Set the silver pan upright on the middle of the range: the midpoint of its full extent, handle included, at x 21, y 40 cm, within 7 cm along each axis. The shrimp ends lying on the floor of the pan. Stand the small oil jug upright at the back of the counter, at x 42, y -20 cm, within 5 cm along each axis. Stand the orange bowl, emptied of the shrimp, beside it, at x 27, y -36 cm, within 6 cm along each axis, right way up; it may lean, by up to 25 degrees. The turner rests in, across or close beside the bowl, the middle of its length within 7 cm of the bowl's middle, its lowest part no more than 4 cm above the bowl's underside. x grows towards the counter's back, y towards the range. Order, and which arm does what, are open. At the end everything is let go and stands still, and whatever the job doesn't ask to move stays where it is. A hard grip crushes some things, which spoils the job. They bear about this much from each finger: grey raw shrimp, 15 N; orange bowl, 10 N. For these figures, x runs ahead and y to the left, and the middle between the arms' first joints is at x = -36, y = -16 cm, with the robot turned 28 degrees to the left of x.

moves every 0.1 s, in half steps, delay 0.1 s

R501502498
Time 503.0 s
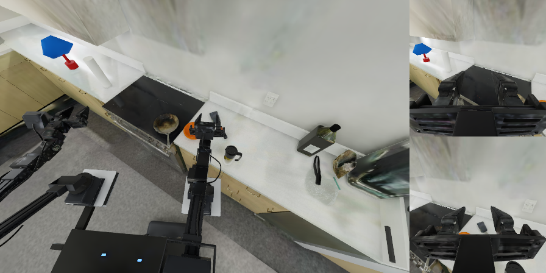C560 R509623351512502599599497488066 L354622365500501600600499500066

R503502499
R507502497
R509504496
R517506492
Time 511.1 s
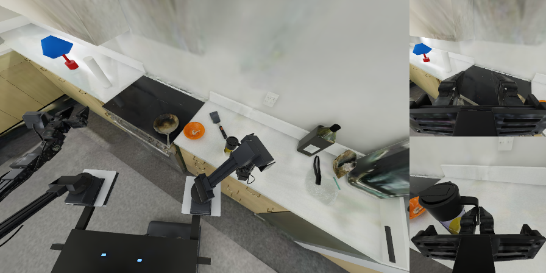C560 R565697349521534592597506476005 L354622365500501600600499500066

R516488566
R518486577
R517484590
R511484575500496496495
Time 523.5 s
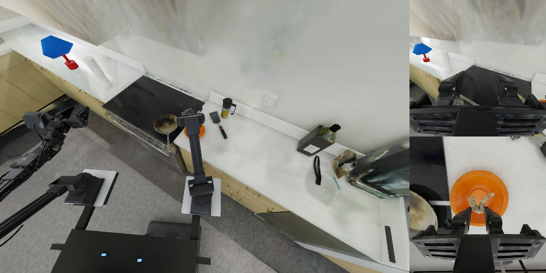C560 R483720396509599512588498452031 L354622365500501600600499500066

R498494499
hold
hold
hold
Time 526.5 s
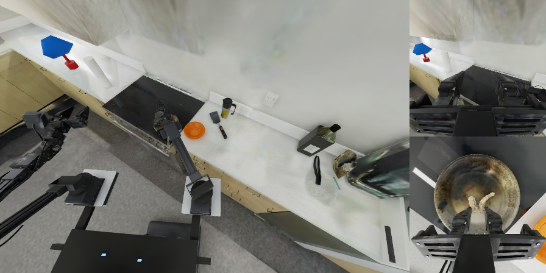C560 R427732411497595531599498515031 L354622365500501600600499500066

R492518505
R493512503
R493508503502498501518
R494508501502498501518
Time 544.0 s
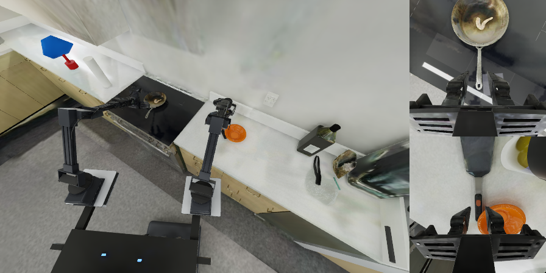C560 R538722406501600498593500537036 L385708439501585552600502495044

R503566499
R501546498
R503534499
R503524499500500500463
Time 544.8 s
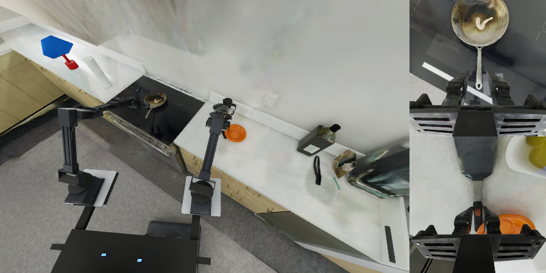C560 R539732406502600498593499536024 L385708439501585552600502495044

R491506492
R478502486
R461500479
R445494475
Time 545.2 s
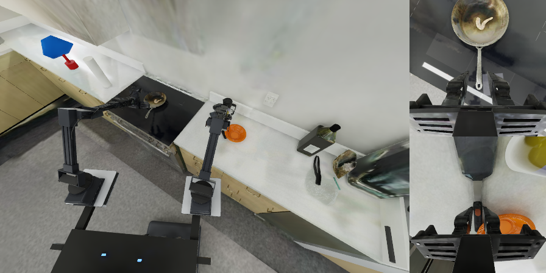C560 R538732405502600499594499535024 L385708439501585552600502495044

R453466481
R467436489
R491414499
R503406502
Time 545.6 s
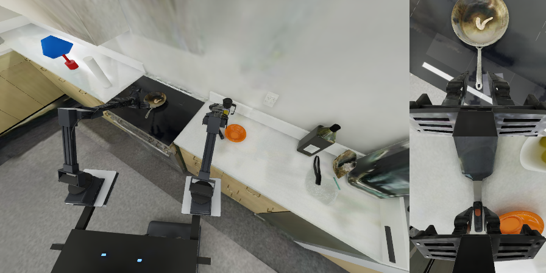C560 R531725403502600498593499537024 L385708439501585552600502495044

R504436500
R504464498
R505484496
R504488498
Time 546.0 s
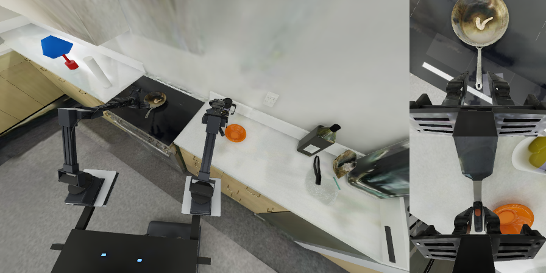C560 R531718404502600498593499537024 L385708439501585552600502495044

R504488498
R504488498
R504490498
R504496498
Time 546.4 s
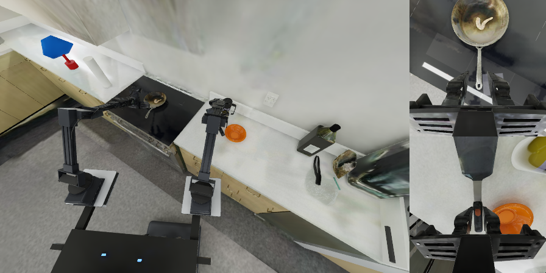C560 R531717404502600498593499537024 L385708439501585552600502495044

R504498498
hold
hold
hold
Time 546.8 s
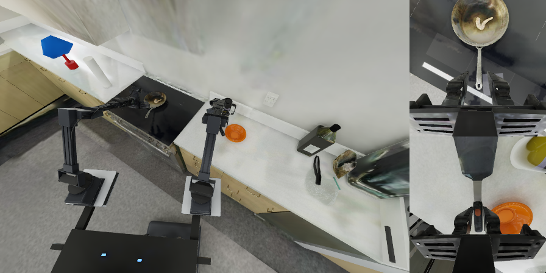C560 R532717403502600498593499536024 L385708439501585552600502495044

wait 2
R513500494500494500490
R528500489500488500490
R552500480500480500490
R570500475500474500490
R564502476500478500490
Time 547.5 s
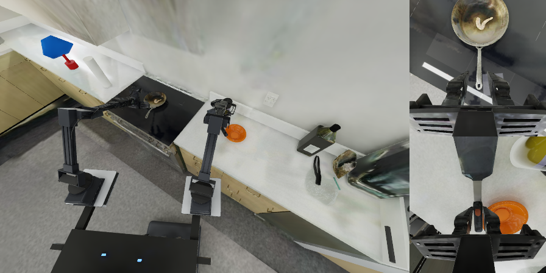C560 R539717401501600498588500547024 L385708439501585552600502495044

R565500474500478500490
R566502473500472500490
R561500477500472500490
R565500474500474500490
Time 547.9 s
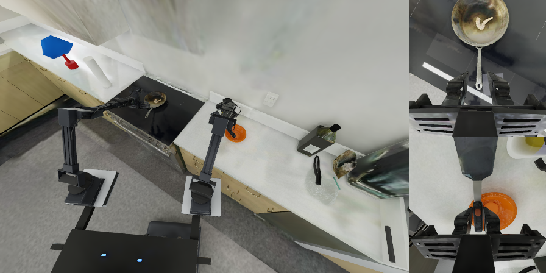C560 R551717396502600498580500561024 L385708439501585552600502495044

R569500472500472500490
R563502473500474500490
R557510476500478500490
R547514482500482500490
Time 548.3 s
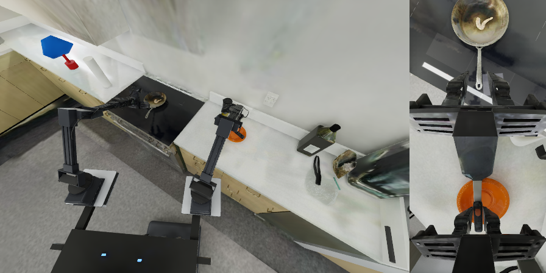C560 R562716392502600498569500573024 L385708439501585552600502495044

R536518487499486502490
R530522490499488502490
R520524494499492502490
R508532495
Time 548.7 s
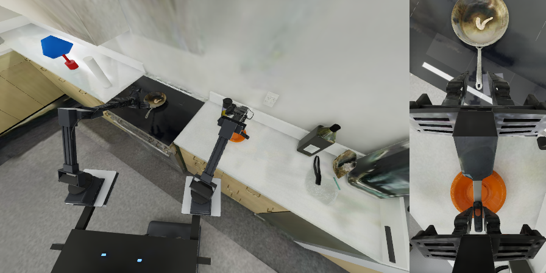C560 R568716390502600499563499577024 L385708439501585552600502495044

R501536498
R498538499
R498538499
R498532499
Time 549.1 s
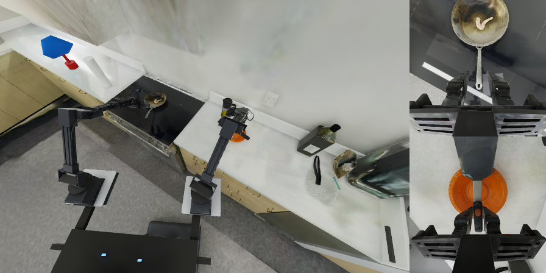C560 R568719390502600499563499578024 L385708439501585552600502495044

R498532499
R498532499
R498532499497498501522
R498526499497498501522
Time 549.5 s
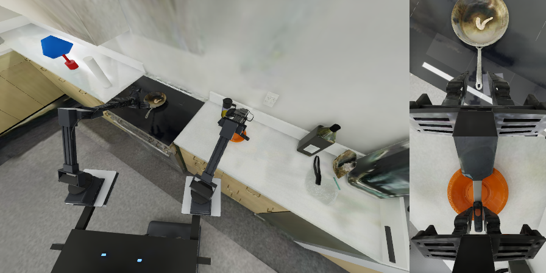C560 R568721390502600499563499578026 L385708439501585552600502495044

R497522501497498501518
R497522501
R497524498
R497522498
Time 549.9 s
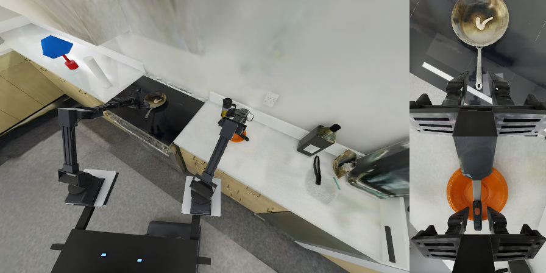C560 R569722390502600499563499578044 L385708439501585552600502495044

R496516500
R497508501
R497506501
hold
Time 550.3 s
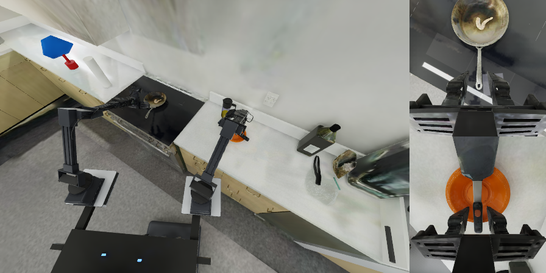C560 R569724390502600498563500578044 L385708439501585552600502495044

hold
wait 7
R498472499
R498444499
R492402490
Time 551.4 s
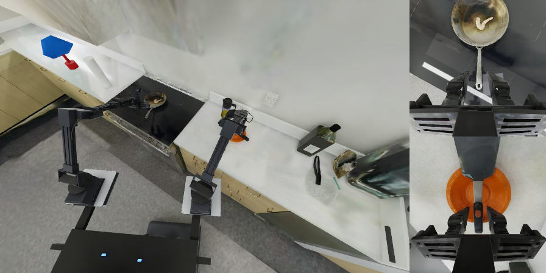C560 R568722389502600497563501578044 L385708439501585552600502495044

R487370483
R483370471
R476382462
R483426471
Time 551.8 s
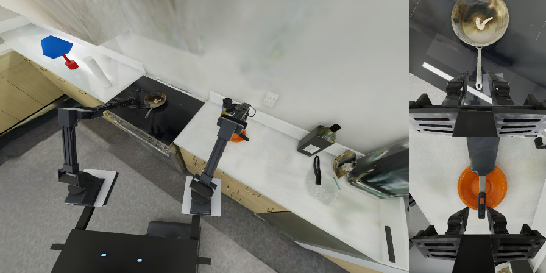C560 R566702386502600498563500578044 L385708439501585552600502495044

R492462483
R495488490
R497490493
R499488494
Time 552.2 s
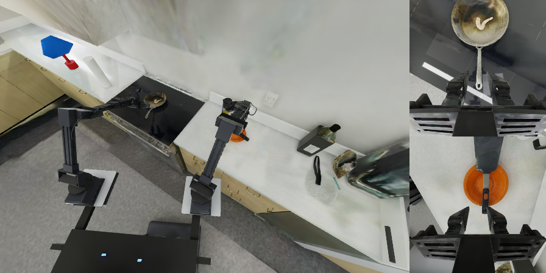C560 R565699384502600498563500578044 L385708439501585552600502495044

R499488494
R498492496
R499494497
hold
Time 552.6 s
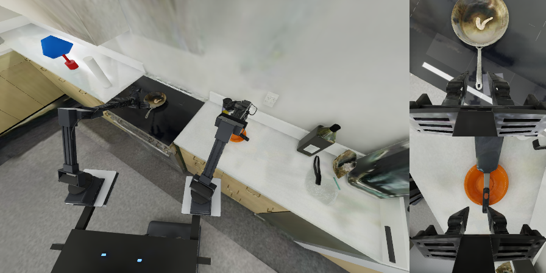C560 R564698383502600498563500578044 L385708439501585552600502495044

hold
hold
hold
hold
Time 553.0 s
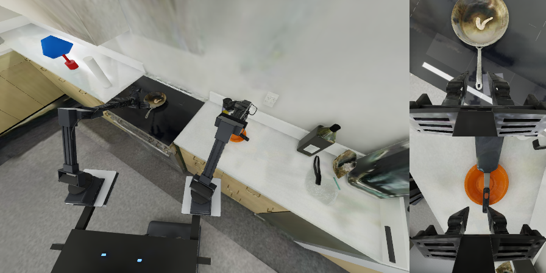C560 R564698383502600498563500578044 L385708439501585552600502495044

hold
hold
hold
hold
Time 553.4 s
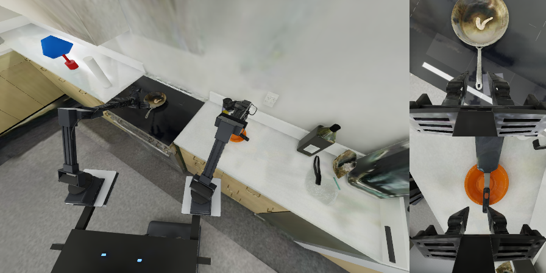C560 R564698383502600498563500578044 L385708439501585552600502495044

hold
hold
hold
hold
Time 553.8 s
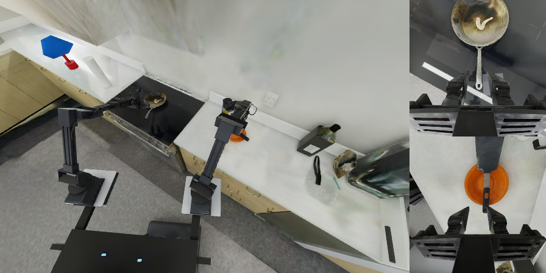C560 R564698383502600498563500578044 L385708439501585552600502495044

done
